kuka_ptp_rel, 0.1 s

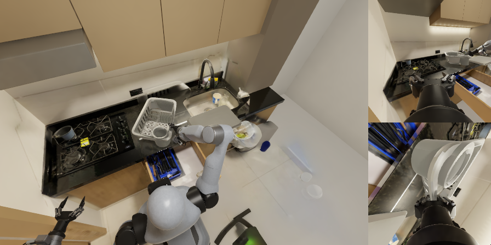R joints -89 -68 33 114 35 -12 8, 620 -239 122, 82 13 -56, 40 56 72, 24. L joints 125 -55 -124 -122 -65 34 55, 298 439 235, 89 -38 -26, -40 -92 -3, 90. Camera -142 -11 1185, 55 -26 -80, -42 -91 0

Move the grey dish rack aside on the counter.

R: PTP_REL {A1 0.11, A2 0.54, A3 -0.76, A4 -0.30, A5 -1.32, A6 1.29, A7 0.51}
R: GRIP(0.0)
